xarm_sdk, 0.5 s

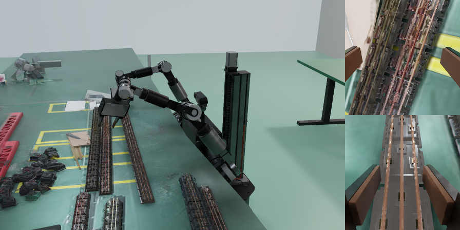R 535 -164 39, 0 79 -61, 100 0 0, 39. L 660 207 90, 34 -33 -88, -93 -26 -26, 73. Base. Camera 718 2123 835, -20 -92 -34, -98 21 0
right.set_servo_cartesian([535.2, -164.2, 39.1, 179.9, -52.6, 89.9])
right.set_gripper_position(448)
left.set_servo_cartesian([660.0, 206.7, 90.4, -163.2, -23.3, -80.9])
left.set_gripper_position(840)
base.move(0.0, 0.0, 0.0)

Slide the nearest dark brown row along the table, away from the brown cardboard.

right.set_servo_cartesian([535.5, -137.9, 38.9, 179.9, -52.6, 89.9])
right.set_gripper_position(0)
left.set_servo_cartesian([641.6, 213.3, 88.7, -165.2, -20.1, -82.0])
left.set_gripper_position(848)
